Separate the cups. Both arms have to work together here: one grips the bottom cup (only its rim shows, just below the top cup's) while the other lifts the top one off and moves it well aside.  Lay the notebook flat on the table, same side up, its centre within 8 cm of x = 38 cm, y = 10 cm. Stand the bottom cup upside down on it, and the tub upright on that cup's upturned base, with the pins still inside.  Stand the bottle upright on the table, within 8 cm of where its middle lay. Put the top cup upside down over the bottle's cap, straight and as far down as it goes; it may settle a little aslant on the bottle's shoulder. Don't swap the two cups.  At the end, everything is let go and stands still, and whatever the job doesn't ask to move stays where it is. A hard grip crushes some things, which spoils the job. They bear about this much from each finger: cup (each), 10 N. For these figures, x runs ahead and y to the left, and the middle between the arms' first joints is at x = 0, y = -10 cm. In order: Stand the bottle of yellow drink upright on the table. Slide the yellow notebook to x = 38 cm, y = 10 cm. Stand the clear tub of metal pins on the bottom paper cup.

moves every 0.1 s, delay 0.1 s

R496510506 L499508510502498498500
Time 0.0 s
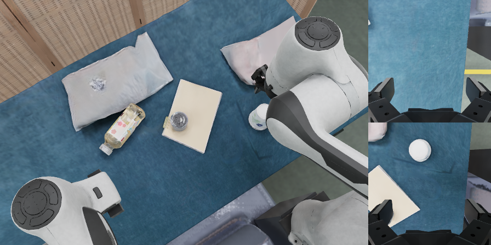C573 R554707323500600500554500416085e619623224 L449707255498600499555500416085e514623157

R492519513 L498516519503497497500
R486536524 L497531536506494493500
R481552533499501499500 L497545548507492490500
R478564539 L496556557508490488500
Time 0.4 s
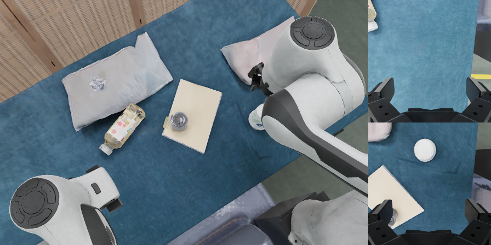C573 R551711326499600501554502416085e616621228 L449709261500600504556503417085e512621160

R477571542498502499500 L495562562508489487500
R476573545498502499500 L495564565508488487500
R475571547498502499500 L494563567508488487500
R474569549498502499500 L492561569508489487500
